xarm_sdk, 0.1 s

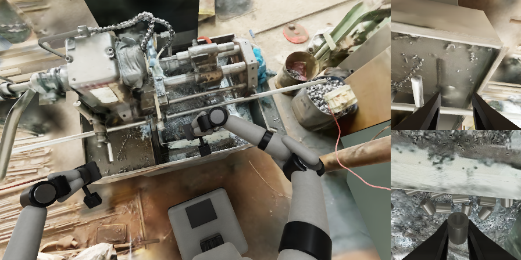R 481 -109 127, 17 -1 -99, 2 100 0, 19. L 451 314 214, 28 2 -96, -5 100 0, 34. Camera 256 -22 986, 26 -10 -96, -35 -94 0
right.set_servo_cartesian([480.9, -108.9, 126.7, -179.7, 9.7, 179.1])
right.set_gripper_position(181)
left.set_servo_cartesian([450.8, 313.8, 213.5, 179.9, 16.4, -177.0])
left.set_gripper_position(318)

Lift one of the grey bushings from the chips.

right.set_servo_cartesian([476.4, -72.0, 139.9, -180.4, 10.6, 178.2])
right.set_gripper_position(0)
left.set_servo_cartesian([450.7, 313.5, 213.6, 179.9, 16.3, -177.0])
left.set_gripper_position(324)
